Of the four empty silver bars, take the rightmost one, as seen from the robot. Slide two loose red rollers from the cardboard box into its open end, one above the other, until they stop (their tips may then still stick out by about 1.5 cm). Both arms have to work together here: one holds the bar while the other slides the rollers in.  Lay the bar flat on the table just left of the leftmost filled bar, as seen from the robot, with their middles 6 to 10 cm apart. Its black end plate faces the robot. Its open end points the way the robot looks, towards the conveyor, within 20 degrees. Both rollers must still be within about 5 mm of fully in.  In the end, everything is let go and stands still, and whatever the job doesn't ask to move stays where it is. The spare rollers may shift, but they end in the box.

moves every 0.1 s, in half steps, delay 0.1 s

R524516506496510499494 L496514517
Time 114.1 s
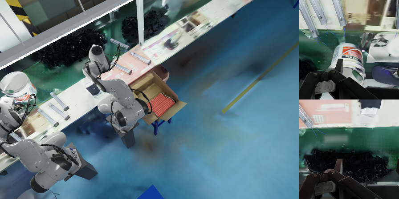C563 R394822497467587537422498437089e479779371 L272824392470588536422499437089e377780285

R550534511492518497494 L493530533497500498500
R573548516491526496495 L490544548495500497500
R568542516491524496500 L491540547496500495500
R574544515491526496494 L493542555496498495500
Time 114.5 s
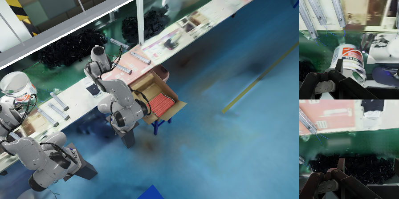C563 R399826498470588536418496443082e477779370 L270827395470589535422498438089e375777287

R578544515489528495494 L493542558497498493500
R587550516487532494494 L494542565497498493500
R572542514489526495500 L496532554499498494500
R572544514489526495494 L495532556499498494500
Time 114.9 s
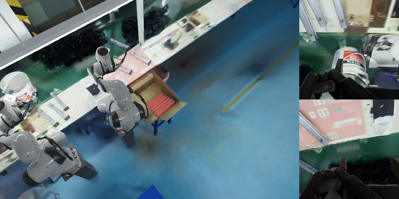C563 R409833500476590535411494454076e473779367 L269834401471590533422498438089e370770293

R577546514489528495494 L492532559499498494500
R585552517487530494495 L491536566497498493500
R571542515490524493500 L492528557499498494500
R573544516490526493494 L490530560497498493500
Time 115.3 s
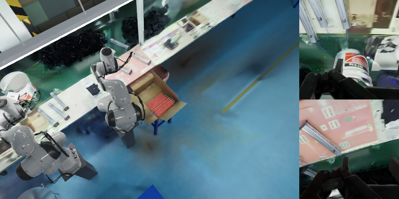C563 R419839502481593533406493466070e468777366 L268840407473591531422498438089e364764299

R575546520489528495494 L490532563497496493500
R584552521489532495494 L489536569498496492500
R570542521492526497500 L492528559499498494500
R570544521493526496494 L491532561499498494500
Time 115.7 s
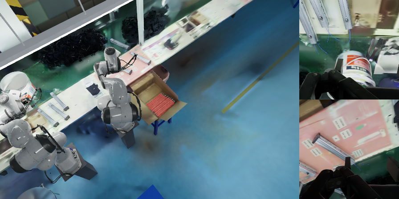C563 R429846504487595529403493478064e462774368 L266846413474592529422498437089e358759307

R574548522492528495494 L489534564497498493500
R581554522490532493500 L490538570497498493500
R566544519493526496500 L492530559499498494500
R567548518492526495494 L494532561499496494500
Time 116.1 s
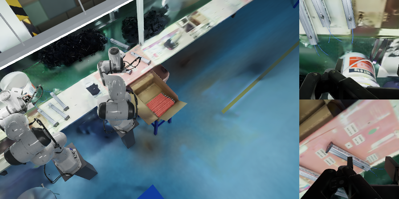C563 R439852505492596525401494491057e457769371 L265852420476593527422498437089e351755315

R571552515492528495494 L498534561498496492500
R581558515489532495495 L502536563498496492500
R565546514493526496500 L501526553499498494500
R567550510492526495494 L507526552499498494500
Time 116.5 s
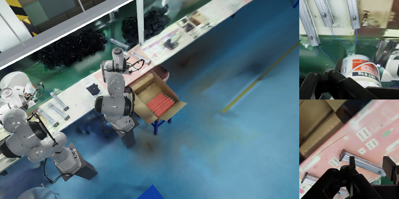C563 R448860506497598521400496504051e453764377 L264857426478594525422498437089e345753323

R568554509492528495494 L511528550499498494500
R578560508490532493495 L516532553499496494500
R562546507492524495500 L512522544
R563550505492522497495e496472564 L518522543
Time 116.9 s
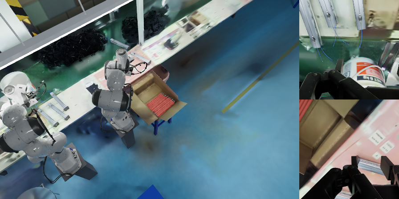C563 R456868506500599516401498517045e450760385 L266862431480595523422499437089e341752329

R566554505494522498495e501474568 L524524540503496499500
R575562501493524500500 L530526541504496501500
R560546503496518499500 L526518534
R560550499494516498494 L533520526505496503500
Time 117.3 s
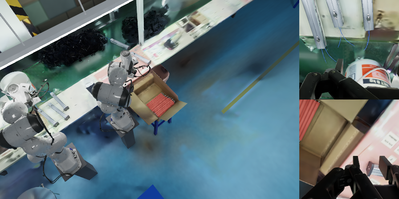C563 R464876505501599512404498527040e449757393 L269866436481595523423500436089e339752334

R562554497496518499494 L539522521506496506500
R571564494496520499500 L547526519507494507500
R560552496496516499500 L540520512506496506500
R559556490496514499495 L545518508506496506500
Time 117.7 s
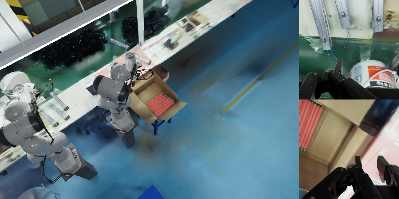C563 R471884503500600509406497535033e450754401 L274870440479594525424500435089e338752336

R560560489496514499495 L547516504506496506500
R565570485496516499495 L557518504507494507500
R555556488496514499500 L546512499506496506500
R554560483494514501494 L548512496506494506500
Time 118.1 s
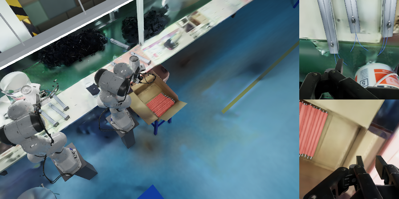C563 R478893500500600506410498543028e451753411 L282873442477593527425500434089e340752337

R554564483494514501494 L551510495507494507500
R561572480496516502495 L559510493509494508500
R553560484496512502500 L549504491507496507500
R553564484494512501495 L548504488506494509500
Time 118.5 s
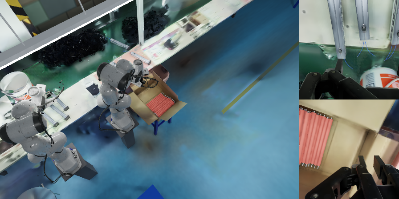C563 R484902496499600504414497550022e452753422 L290877443475592529426501433089e342752338

R553566484493512500495 L548504488508494510500
R557574482493514500495 L554506490508494510500
R552562486494510498500 L543502490506494509500
R556566484493510496494 L536508488506494509500
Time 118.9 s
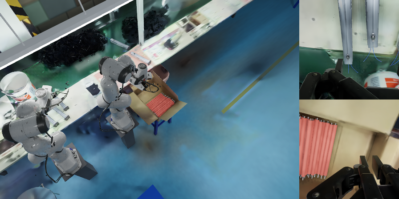C563 R490911492496600501418496558017e452754436 L299880443473591530426501432089e345752339

R556570484493510496495 L531510489508494510500
R559578479494512498495 L533518490508496510500
R554566480494510498500 L523514491506496509500
R557568478493510500494 L518518490506496509500
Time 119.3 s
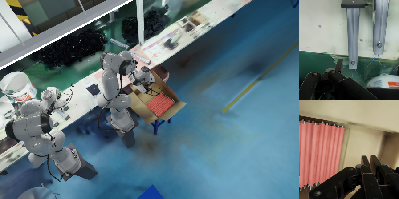C563 R495920488495600499423497563011e453759451 L306883443471590532427501432089e348753341

R559570479494512501494 L517522492506496509500
R560574482494514501500 L517526492508498510500
R553564484497512501500e545554567 L512520493506498509500
R549560487497510501495 L507518493506498509500e551516524
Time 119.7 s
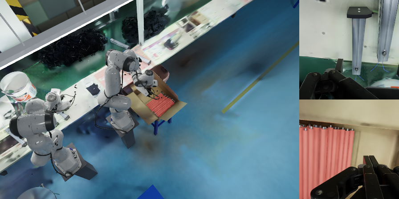C563 R503931483494600495428499570005e459766462 L311889442470589533427501431089e352754345

R542554491498508499495 L503514492506496509500
R535548494498508499500 L503514495506496509500
R532540495498506499500 L501510496506498509500
R531534496500506500500 L499508497505498508500
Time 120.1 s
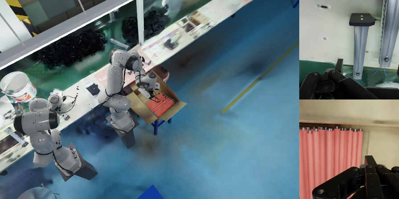C563 R506937481493600493431500572000e463772468 L313892442469589534428501431089e355755349

R527526499 L497506498503498509500
R525522502503504499500 L496504499505498508500
R522520503 L497502501505498508500
R521518501501504498500 L494502501505498508500
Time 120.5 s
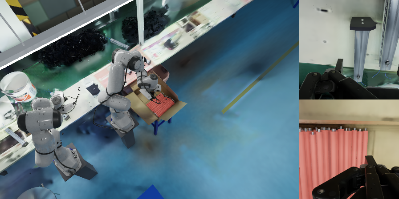C563 R509941480492599492433500574000e466775471 L314894441468589534428501431089e358757351

R521518501 L497504501505498508500
R518514502 L496502502506498506500
R515510503 L494498501506498506500
R513506506 L492496502506498506500
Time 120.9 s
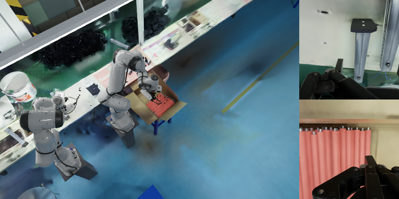C563 R510943479492599492434501575000e467777472 L314895441468588534428501431089e360757352

R511504505 L492496502504498505500
R510502507 L493496503504498505500
R510502507 L493496503504498505500
R509500504 L494496501504500505500
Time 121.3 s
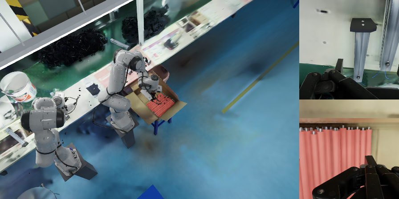C563 R511943479492599492434501575000e468778473 L314895441467588535428501431089e361758352

R508500503 L496496499
L496498499
hold
hold
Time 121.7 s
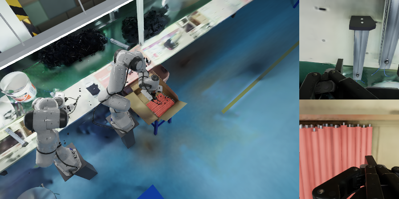C563 R512943479493599493434500575000e469778472 L313894441465586536428500430089e365759353

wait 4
L504500501
L504500501
L504500501
L504500501
L504500501
hold
hold
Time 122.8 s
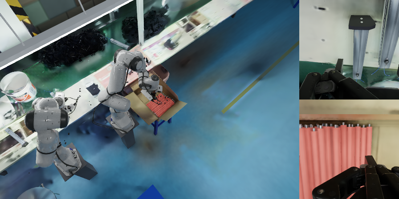C563 R512943480493599493434500575000e469778472 L313894441465586536428500431089e365759353

hold
hold
hold
hold
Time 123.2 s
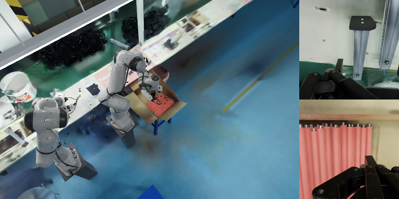C563 R512943480493599493434500575000e469778472 L313894441466587536428501430089e364759353

hold
hold
hold
hold
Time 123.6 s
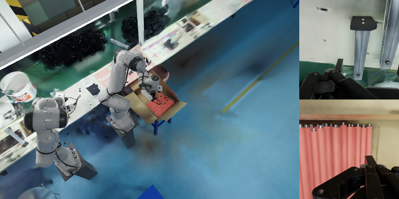C563 R512943480493599493434500575000e469778473 L314894441466587537428501431089e364759353

hold
R511522517501510498500 L486516515499498502492
R526542534503520495500 L476534530499496502492
R524544532503518495500 L476532530499496502495
R530558541504522493500 L468536541502494501493
R537568546505528492500 L467540548503494502493
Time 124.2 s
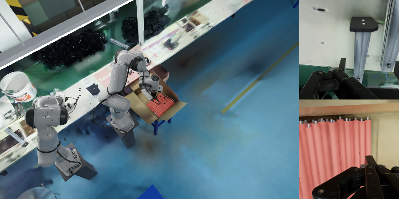C563 R514946483495600495439501579000e470782475 L312898443466587534428499430080e363761359

R532556540506524494500 L474532543503496502494
R537564543506526494500 L471540545505494503493
R540568548507528493500 L468546549505494503493
R533554541506524494500 L475540541505494503495
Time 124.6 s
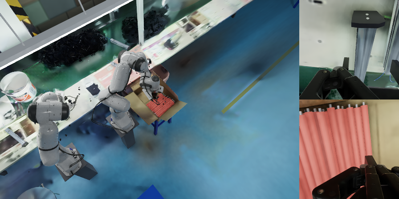C563 R519955489499600498449501586000e475790479 L308903448466588534429499429066e363765368

R524554530504516498500 L473542537505496503500
R512552518503510499500 L476544537504496501500
R508548513503508499500 L476550537
R505546510503506499500 L473554537
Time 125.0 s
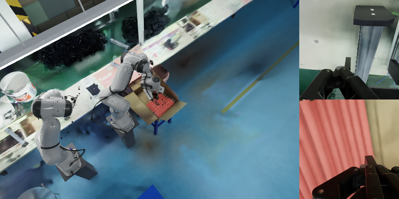C563 R521961491500600499454501589000e478796481 L306908451465587533430498429066e364769375

R506532509 L477548535504498501500
R506520509 L482542531506498502500
R506510509 L489534528506498502500
R506504509 L491530528506498499500
